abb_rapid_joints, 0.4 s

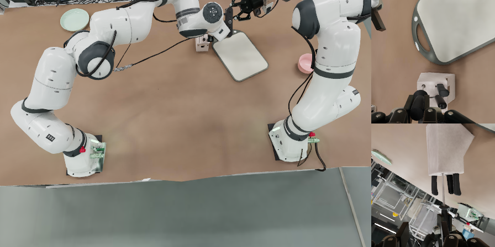R joints 19 34 -23 -98 78 85 14, 590 -264 242, -21 92 -33, -79 -35 -50, 45. L joints -43 51 -26 -64 57 126 8, 518 -162 215, 54 -12 -83, -84 1 -55, 15. Camera -286 18 1078, 33 -2 -94, -7 -100 0
T_ROB_R: MoveAbsJ [18.8,33.8,-22.7,-98.3,78.2,84.9,14.2], vmax, fine, tool0;
T_ROB_R: g_MoveTo 45.4;
T_ROB_L: MoveAbsJ [-43.0,50.7,-26.3,-64.4,56.8,125.9,8.2], vmax, fine, tool0;
T_ROB_L: g_MoveTo 15.5;

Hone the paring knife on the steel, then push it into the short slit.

T_ROB_R: g_MoveTo 44.7;
T_ROB_L: MoveAbsJ [-43.0,51.6,-25.8,-63.9,57.0,126.7,8.2], vmax, fine, tool0;
T_ROB_L: g_MoveTo 0.0;
